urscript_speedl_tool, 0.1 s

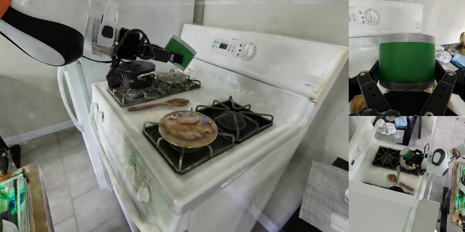R 16 120 501, 95 24 19, 22 -10 -97, 82. Camera 354, 2 53 84, 100 -4 0

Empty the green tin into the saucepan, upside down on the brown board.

speedl(in_tool([-0.202, 0.117, 0.118, 0.00, 0.00, 0.00]), a=5)
rq_move(133)
